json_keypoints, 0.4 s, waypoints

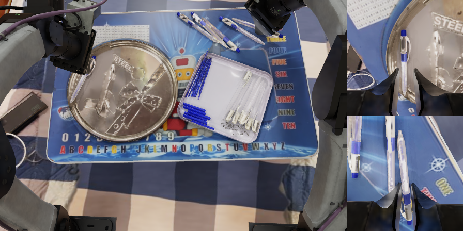R 523 -188 24, 26 40 -88, 84 -54 1, 15. L 383 251 55, 36 -11 -92, -31 -95 -1, 22. Camera 53 8 733, 30 3 -95, 4 -100 -2
{"right": {"points": [491.7, -235.7, 129.6, 507.8, -178.8, 23.7, 537.3, -197.5, 23.9]}, "left": {"points": [339.6, 263.9, 165.5, 376.8, 230.7, 54.4, 389.8, 270.6, 54.7]}}

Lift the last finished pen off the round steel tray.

{"right": {"points": [490.7, -236.8, 142.7, 505.5, -177.8, 37.1, 541.4, -200.6, 38.0]}, "left": {"points": [336.3, 264.6, 162.4, 369.8, 237.4, 48.5, 382.2, 276.9, 50.3]}}
